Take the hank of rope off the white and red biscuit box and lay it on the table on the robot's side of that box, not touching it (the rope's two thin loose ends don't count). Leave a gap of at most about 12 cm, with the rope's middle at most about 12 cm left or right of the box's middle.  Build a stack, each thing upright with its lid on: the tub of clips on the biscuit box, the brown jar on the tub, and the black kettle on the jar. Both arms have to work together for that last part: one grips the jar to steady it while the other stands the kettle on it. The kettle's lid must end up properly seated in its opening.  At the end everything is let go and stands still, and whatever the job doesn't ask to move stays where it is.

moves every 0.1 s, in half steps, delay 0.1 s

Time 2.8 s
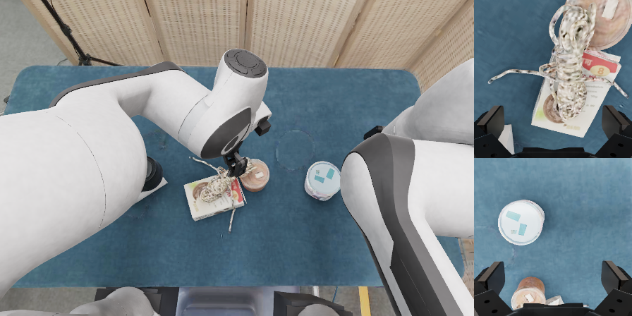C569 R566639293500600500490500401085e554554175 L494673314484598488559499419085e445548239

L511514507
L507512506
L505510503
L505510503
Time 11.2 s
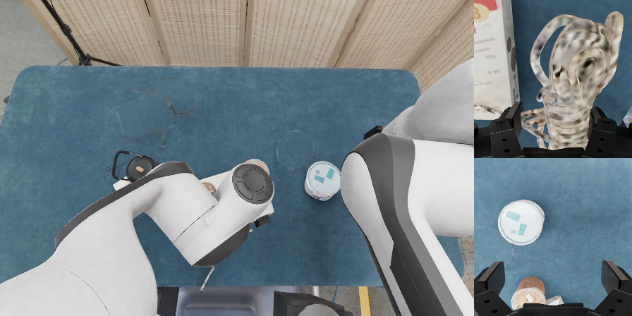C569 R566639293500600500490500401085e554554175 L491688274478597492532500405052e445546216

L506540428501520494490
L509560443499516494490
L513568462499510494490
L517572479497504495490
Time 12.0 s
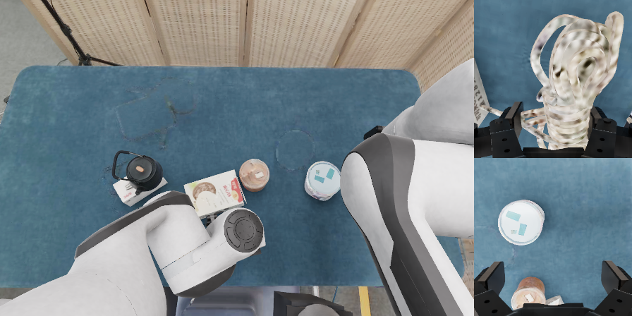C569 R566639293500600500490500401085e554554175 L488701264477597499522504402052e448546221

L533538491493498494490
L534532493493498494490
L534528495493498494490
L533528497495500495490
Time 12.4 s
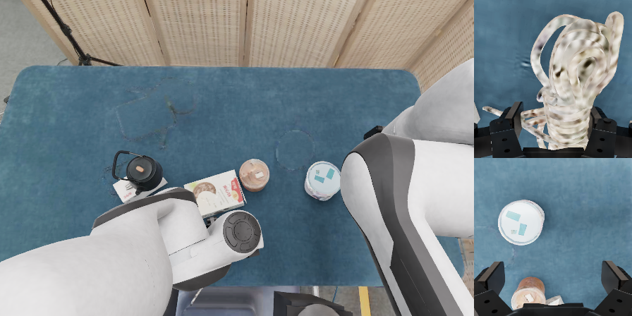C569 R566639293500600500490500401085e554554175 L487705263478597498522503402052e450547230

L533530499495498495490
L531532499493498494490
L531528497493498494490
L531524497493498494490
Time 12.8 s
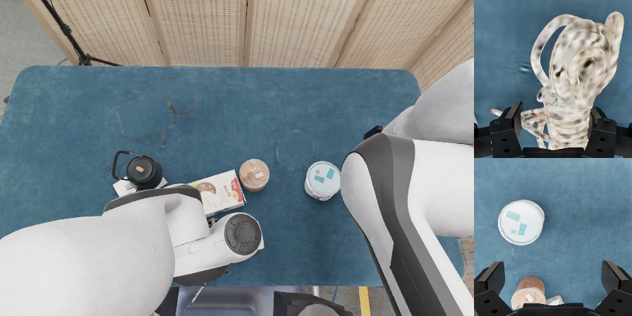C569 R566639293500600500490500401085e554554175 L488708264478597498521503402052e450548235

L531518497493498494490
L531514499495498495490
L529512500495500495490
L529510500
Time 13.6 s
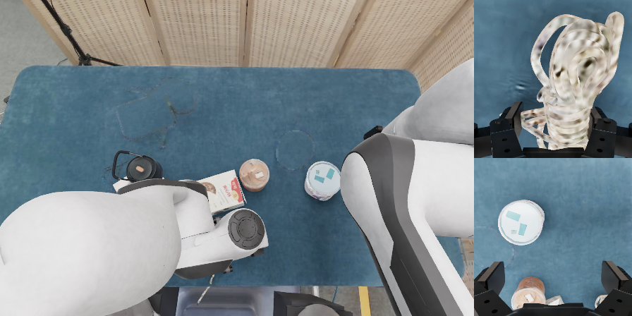C569 R566639293500600500490500401085e554554175 L492710263480598496522500402052e451550241

hold
L498498502
L498496502
L498496502
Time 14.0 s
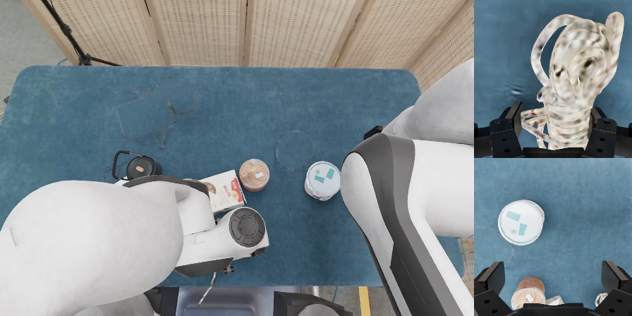C569 R566639293500600500490500401085e554554175 L492711263480598494522499402052e452550243

L498496502
L498496502
L498496502
L498496502
L498496502
L498496502
L498496502
L498496502
L496496501
L496496499
L497498497
L497498497
L497500495
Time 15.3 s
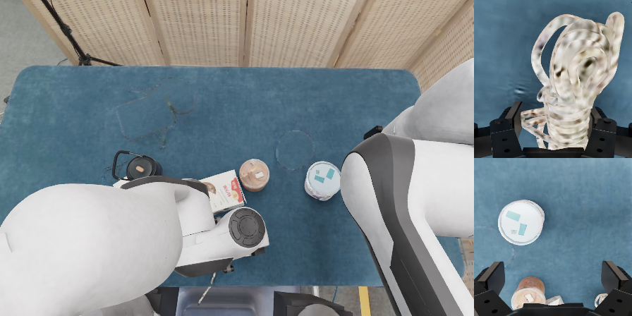C569 R566639293500600500490500401085e554554175 L492710264480598495522500402052e451550242

hold
hold
hold
hold
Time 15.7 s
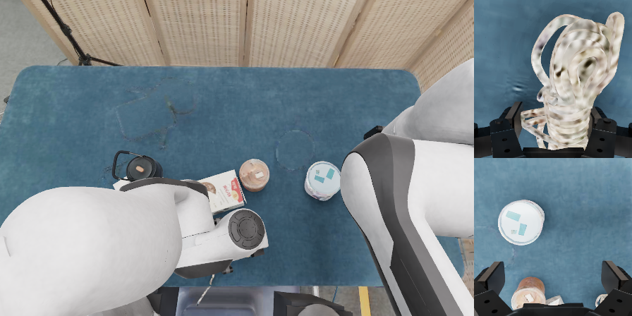C569 R566639293500600500490500401085e554554175 L491710263480598495522500402052e451550242

hold
R507518506501500504471 L502500500500498500525
R514536509500502508471 L502500500500498500525
R525562518501502515472 L502482500500498500525
R532586523502502519487 L502464500500500500520
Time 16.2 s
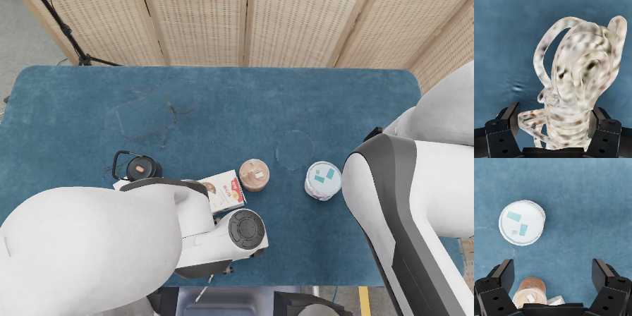C569 R567640293499600501489501401062e555553175 L492710263480598495522500402063e451550241

R531592525502502521500 L500454502500500502508
R531598527501502523500 L490436508
R531598527501502523500 L484422509
R530596529501502523500 L486416507
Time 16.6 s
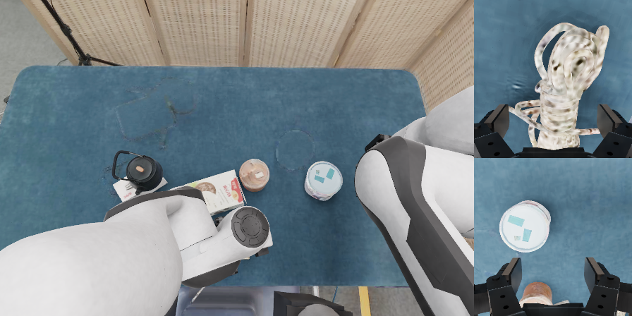C569 R572651296491600503487502401056e558551182 L493704263481598494524499403077e450548231

R532598530501502523500 L501414515503506503500
R532600530501502523500 L517416524
R532598530501502523500 L528424529
R532600532500502520500 L545430537494502499500
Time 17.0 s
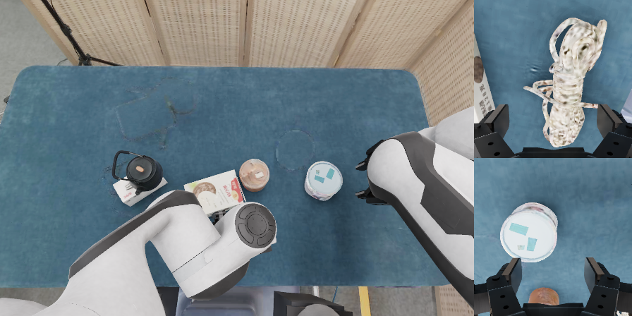C569 R577664299480598505485502401056e561547194 L494693266478598499523504403077e446546213

R531600534500502520500 L558438542490502498500
R534596538500502518500 L566442543488502497500
R538598539500500518500 L570454553487506493500
R540600540500500518500 L572466561488512489500
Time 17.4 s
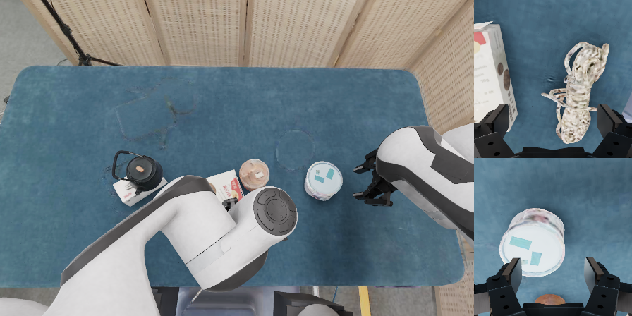C569 R581676301469595506483501401056e565546210 L501682271480598501523505403077e444547210

R541596538500500516500 L566480562487514487500
R538586533499500512500 L568502564485518482500
R532574530500500508500 L571518569486522479500
R523560526500500508500 L571528567489524477500
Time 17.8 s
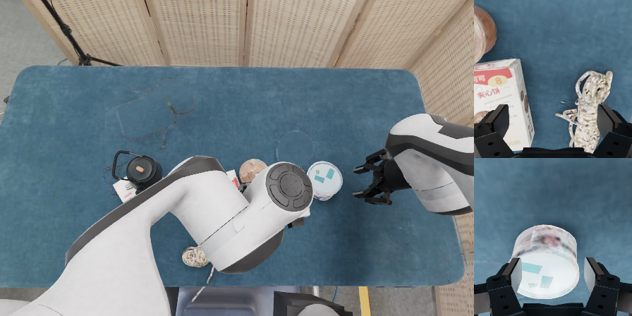C569 R586688305461592507482500402056e567547228 L511676279488599502517504402077e445546214

R514538520 L575534570490526473479
R510524512 L576534572490528471479
R504512509 L570532565490524473480
R503506507 L571532567490524473494
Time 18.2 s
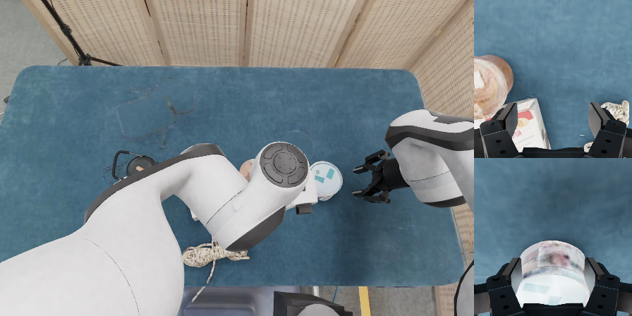C569 R588694307460591507482500402056e567550237 L521678288502600502506502400059e448547224

R501504504 L577532568490524471500
R501504504 L572532563490522471500
R502506502 L576536564489522469500
R503506503 L579540569489524467500
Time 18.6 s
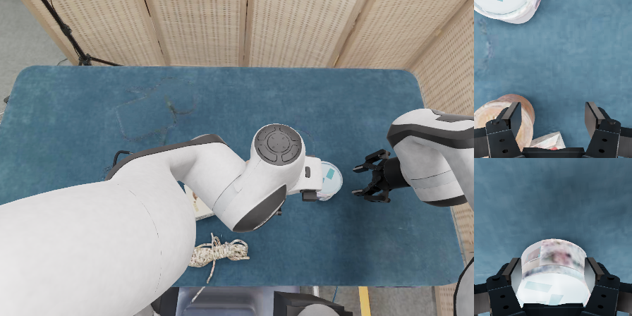C569 R588694307459591508482500402056e567550237 L530679296514599502494503400056e450548235

R502506500 L572540563490522469500
R502504500 L570546563489516477500
L567548558489510483500
L564546553490506488500
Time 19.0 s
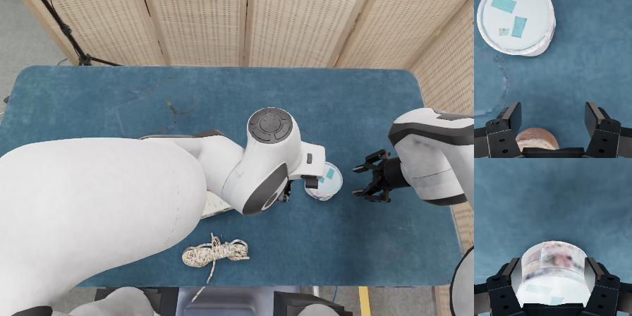C569 R588695308458590507483500402056e567551239 L539682303526597499485503401056e452552247

L556544551492506492500
L541542546495506495500
L532542540497504497500
L525540536
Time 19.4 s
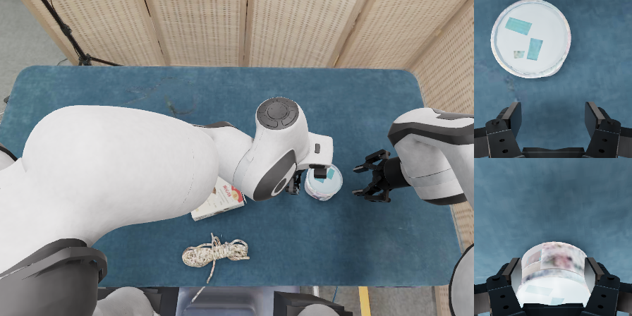C569 R588695308458590507483500402056e567551239 L546685308530595496484501401056e454556255

L521540533
L520538531
L520538531
L518538531
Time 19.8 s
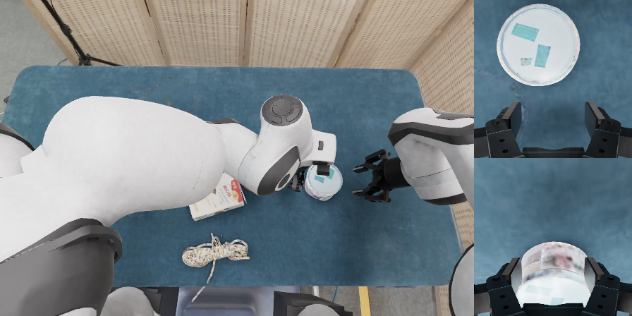C569 R588695308458590507483500402056e567551239 L549686310530595496482501402056e456558259

L518540531
L514538528
L509536525
L505532522
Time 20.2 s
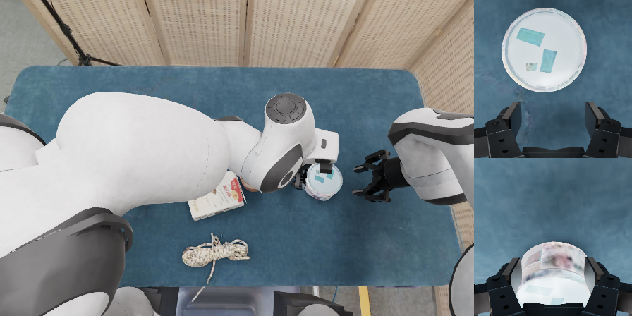C569 R588695308458590507483500402056e567551239 L551688312531595496482501402056e457559261

L502530519
L502528519
L502528519
L502526517
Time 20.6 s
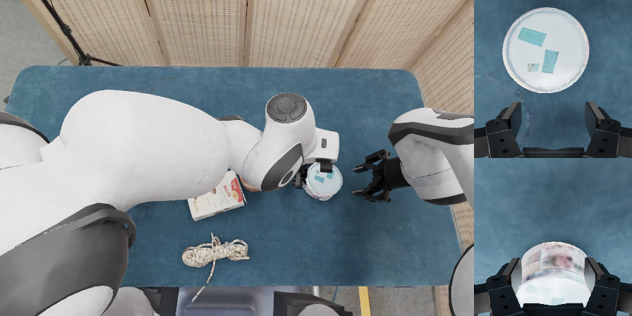C569 R588695308458590507483500402056e567551239 L551689312530595496482501402056e457560262

L504522511
L505512507
L504502501
L502494498
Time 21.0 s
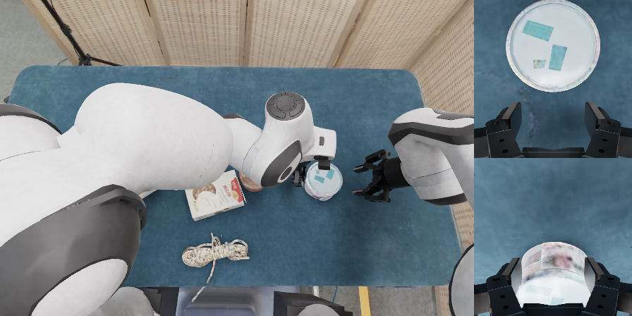C569 R588695308458590507483500402056e567551239 L551692314530595494483500402056e458563265

L498492498
L497492497
L494494499
L492494498
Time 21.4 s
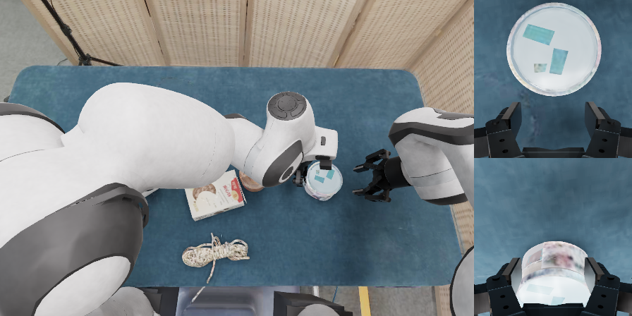C569 R588694308458590508482500402056e567551239 L552692315531595494482500402056e459563265

L492494498
L492494498
L492494498
L493496496
L491500496
L491502494
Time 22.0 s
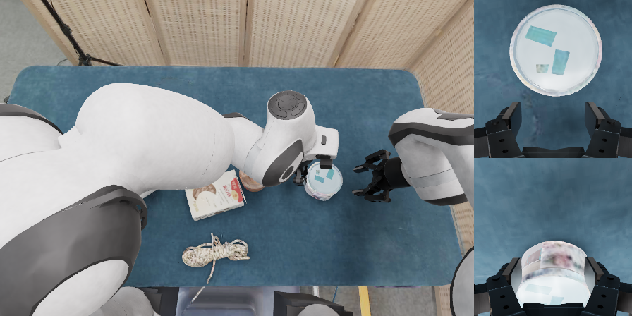C569 R588694308458590507482500402056e567551238 L552691315531595495483500402056e459563265

L493502496
L496502499
hold
hold
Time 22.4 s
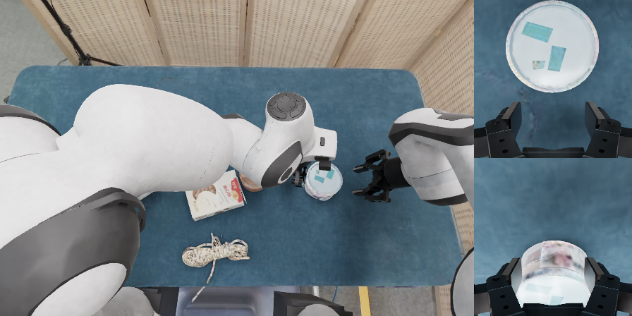C569 R588694308458590507482500402056e567550238 L551692314530595495482500402056e458562264

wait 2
R493518503 L506520501
R488536506 L508542502
R484554509 L514566501
R488572510 L523586499
R492586508497498495500 L533596497
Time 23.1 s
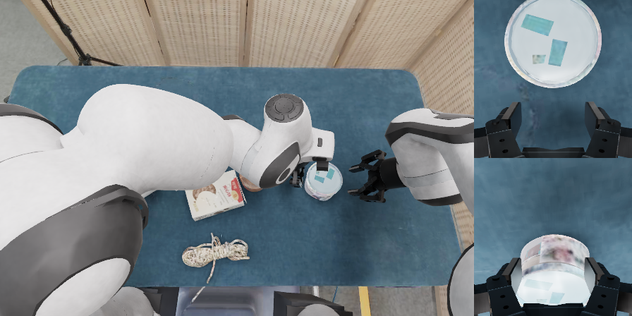C569 R585696308456589509482501402056e567551240 L550695314529595495483500401056e459564266

R497588505495498493500 L539594499
R505574507495498493500 L538572502
R512552511497498493500 L535546510
R515534516 L528526512
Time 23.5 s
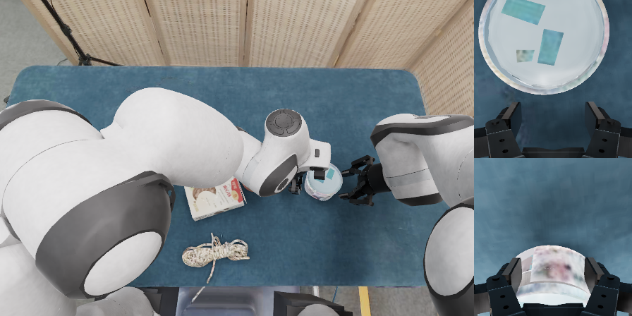C569 R582704307457590508482500402056e566554246 L552706312529596494483500401056e463569270

R517524516 L524514513
R515520516 L520512513
R503520513 L529512507
R489520514 L539514500
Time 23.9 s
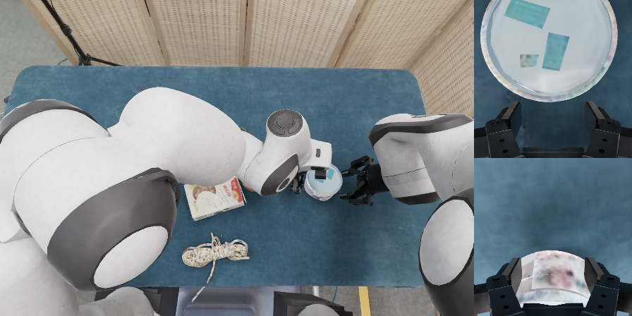C569 R582705308457590508482500402056e566555248 L553706313530595495483500401056e464570271

R479520512 L542514495
R475520509 L540514495
R479518503 L532512495
R477518501 L530508496
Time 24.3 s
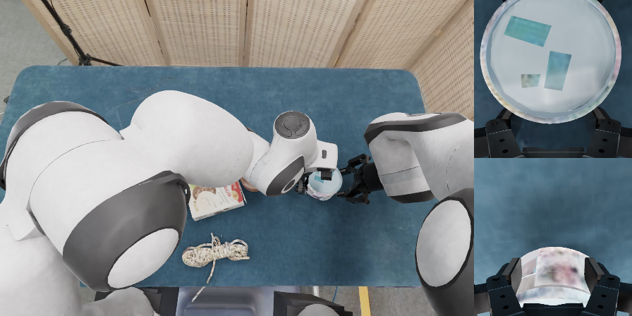C569 R581706309458590509482501402056e566555248 L557707313530595495483501402056e467572271

R471516502 L534508493
R465516500 L539508492
R459516501 L543508491
R453516500 L548508488
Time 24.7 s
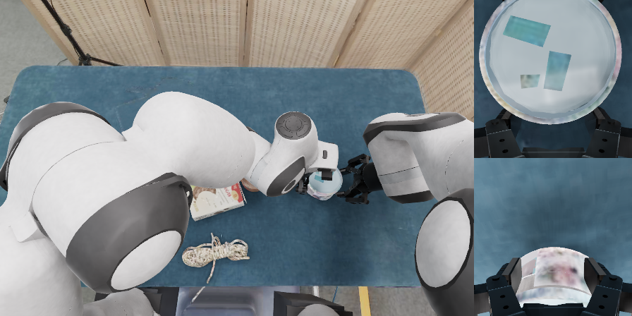C569 R581706309459591509482501402056e566555248 L557707313529596496483501401056e467572271

R453514500 L548506488
R453514500 L548506488
R453514500 L548506488
R453514500 L548506488
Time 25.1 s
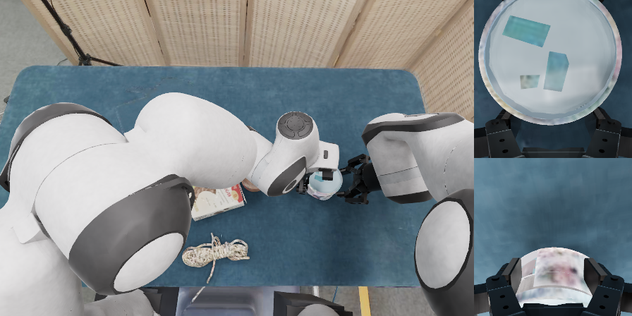C569 R581706309459591509481502402056e566555248 L557707313528596496483501401056e468572271

R453514500 L548506488497502495500
R453514500 L546506488497502495500
R453514500 L546506488497502495500
R453514500 L546506488497502495500
R453514500 L546506488497502495500
R453482500 L546474488497502495500
R453450498 L546440488497502495500
R453416498 L546408488497502495500
R454388496495498503500 L544378485497500493500
R447368490497498505500 L537358482497500493500
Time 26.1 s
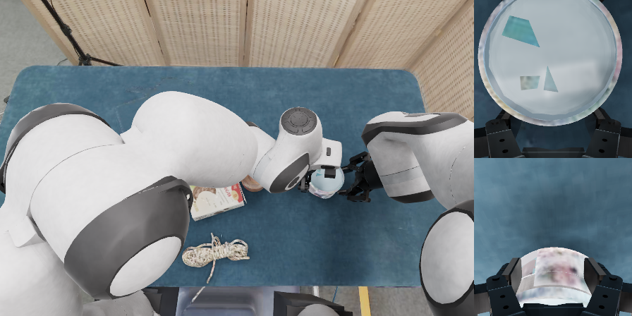C569 R581702310461592509481501402056e565553244 L558703314527596495482500402056e467570269

R439362487498498510500 L528350476497500493500
R409380478498496510500 L497368467496500491500
R384400470496496509500 L470390461494500488500
R361438463494496509500 L447426453495500487500
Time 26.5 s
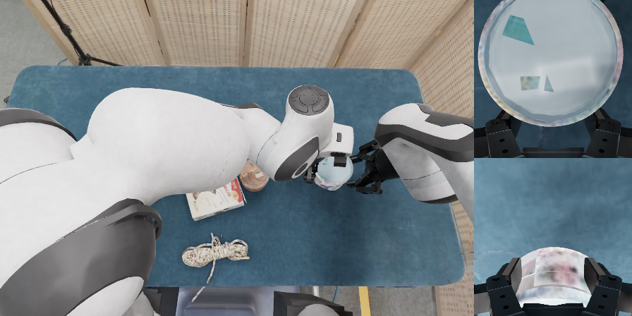C569 R580684312462592511480503402056e565547228 L556686316527596496482501402056e461562262

R349466460492496507500 L433454452496502489500
R363486463492494507500 L447472453496502489500
R368496467493496503500 L450478456498502489500
R372498469495496503500 L451478460499502487500
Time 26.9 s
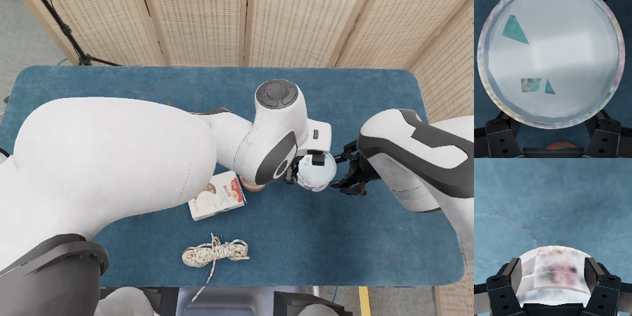C569 R566679309460591510481502402056e564546217 L542682313528596494483499401056e453555254

R383498474 L464476467501502486500
R376494477 L456474470503504486500
R372492476 L452474469505504487500
R382492478 L461474471505502489500
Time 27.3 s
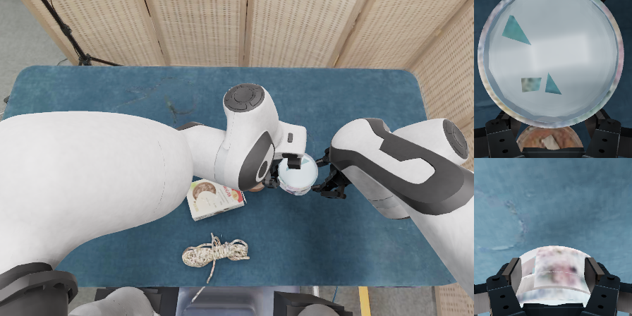C569 R554679307460591509482501402056e562545214 L531683310530595492483497402056e450552249

R378492477 L456474470505502489500
R374492476 L452474469505502489500
R384492476 L461474471502504490500
R379490475 L456474470502504490500
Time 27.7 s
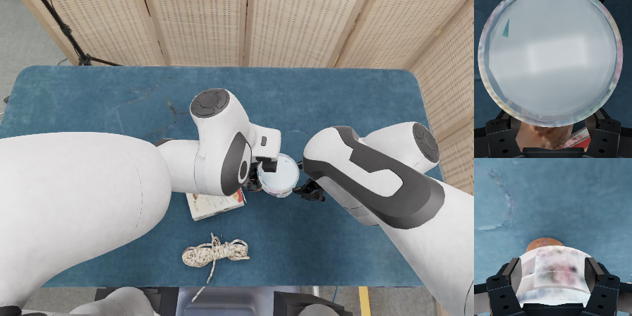C569 R542680305460591509482502402056e561545212 L519683309533594493483499401056e447549242

R374490476497502505500 L452474469500504490500
R384488478 L461474471500504490500
R378488477 L456474470500504490500
R376488478 L452474469501504488500
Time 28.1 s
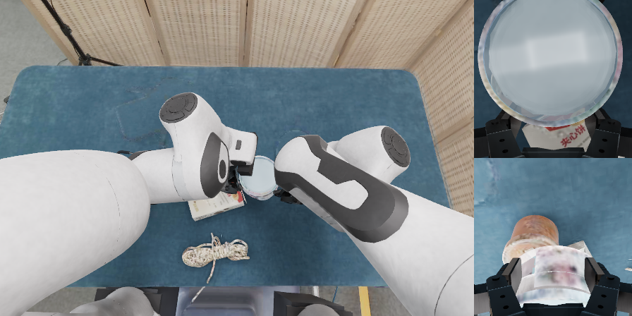C569 R530680303460591509482501402056e559545212 L507683307533594493483499401056e446547235

R384488478 L461474471501504488500
R380490479 L456476470501504488500
R375490480 L451476471499504487500
R385492483 L461478473499504487500
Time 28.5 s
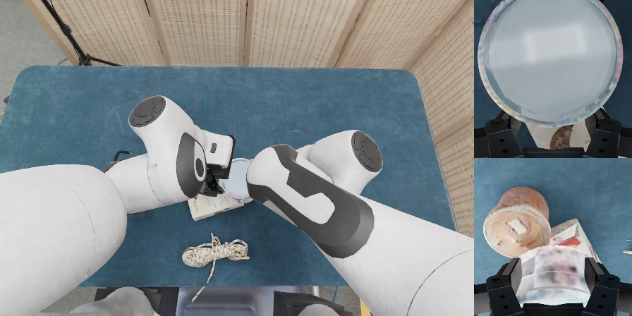C569 R518679301460591509481502402056e558545212 L495683305534594493482499402056e444546229

R379498483 L455482474501504488500
R374502484 L450486475501504488500
R386506489 L460488477500504490500
R399530492 L476508480500504490500
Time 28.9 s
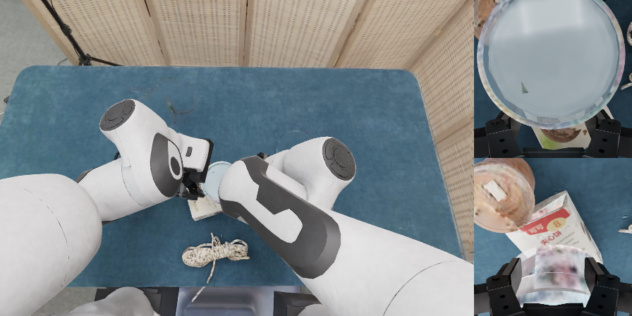C569 R506678299459591510481502402056e556545212 L483684303535593492482498402056e443546225

R416548498 L491522484502504490500
R433552499 L507524487502502490500
R444556504 L523530491502502490500
R451554508 L530534494500502490500
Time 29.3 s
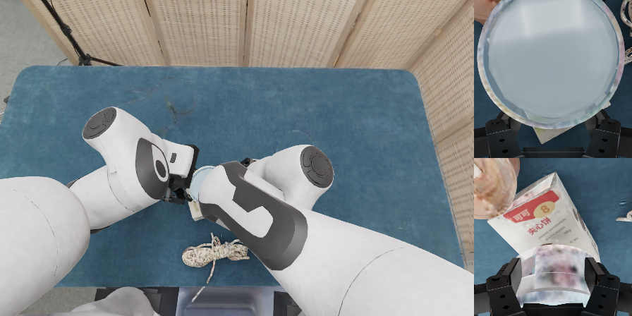C569 R499682297458590510480501402056e552546217 L476687301535593493481499402056e442546225

R453548510 L536534496498502489500
R455540510 L540530497498502489500
R457532511 L542524497498502489500
R458526513 L543520499500504490500
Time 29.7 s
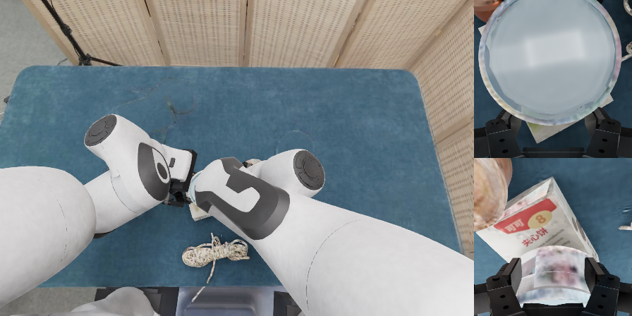C569 R499689296459591508480500402056e548547223 L475692300535593493482499402056e442546230

R458522513 L545518500500504490500
R458522513 L545518500500504490500
R457522511 L544518497500504490500
R457518511 L544514497500502490500
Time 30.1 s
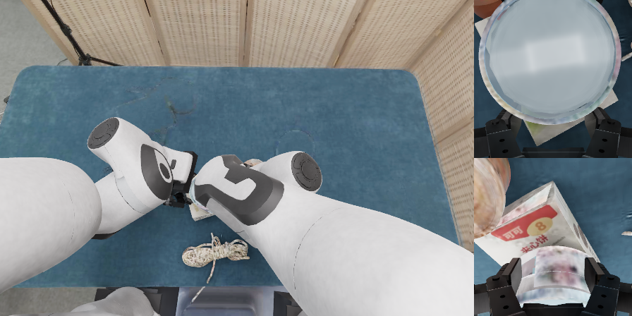C569 R499692297459591508480500402056e547548227 L475695301535593493482499402056e442547234

R457512511 L544508497500502490500
R457508511 L544504497500504490500
R457504511 L544500497500504490500
R457502511 L544498497500504490500
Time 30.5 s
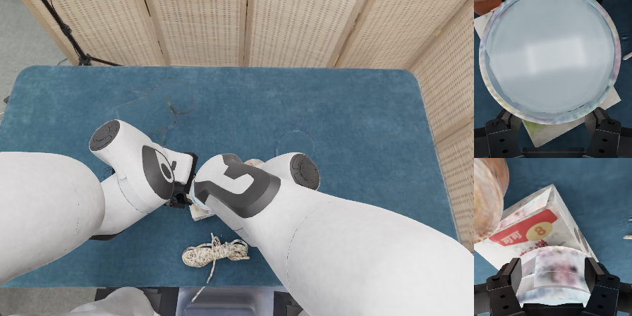C569 R499694297459591508481500402056e546548228 L475696301535593493482499402056e442547236

R457502511 L544498497500504490500
R457502511 L544498497500504492500
R457502511 L544498497500504492500
R457502511 L544500497500504492500
R476510507 L522500501500504492500
R496516501 L501500504500504492500
R513510497 L484490507498504491500
R530504494 L467480509498502491500
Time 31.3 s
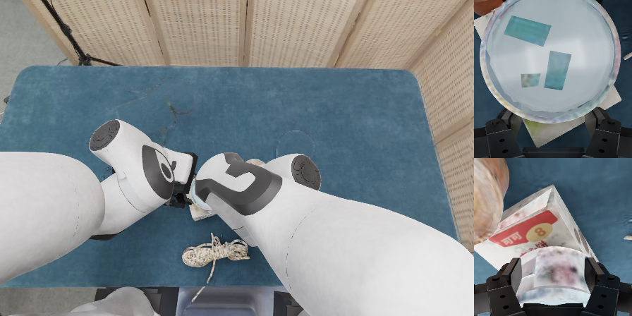C569 R499694297459591509480501402056e546548229 L475696301536593493482500402056e441547236

R532476495 L461458510500502492500
R528446494 L457438509499504494500
R525422497499498506500 L449406509501504494500
R525406499500498508500 L441380509503504497500
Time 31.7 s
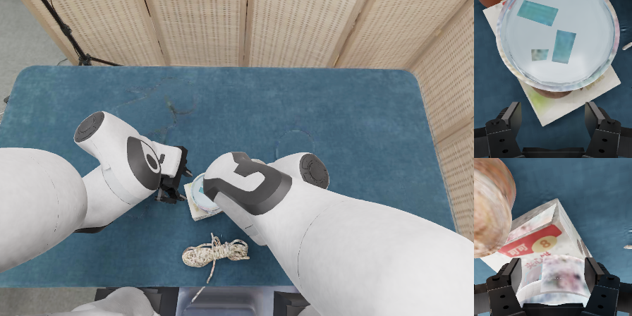C569 R503692297459591508481500402056e548547227 L469692303538592492482499402056e440546233

R544426506501494523500 L439380509502494498529
R565452512502488535500 L441390507500486502529
R585482521503484544500 L459424499497472505528
R593502533502484546500 L475454492494464509517
